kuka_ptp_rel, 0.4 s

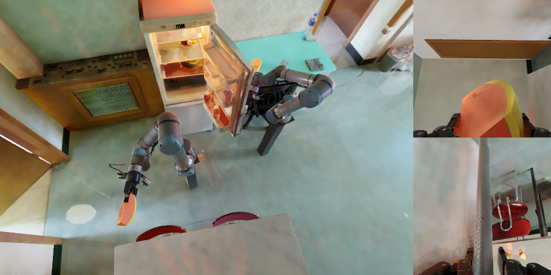R joints 103 -113 140 -77 -42 -137, 68 -91 179, -59 64 -50, -74 -67 1, 33. L joints 161 -84 140 -233 -8 -91, -272 870 364, -89 46 0, 0 0 -100, 76. Camera -668 588 1579, 42 -20 -88, -43 -90 0

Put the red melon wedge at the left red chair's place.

R: GRIP(33.5)
L: PTP_REL {A1 5.25, A2 2.25, A3 -1.33, A4 -0.81, A5 -4.54, A6 0.57}
L: GRIP(75.2)
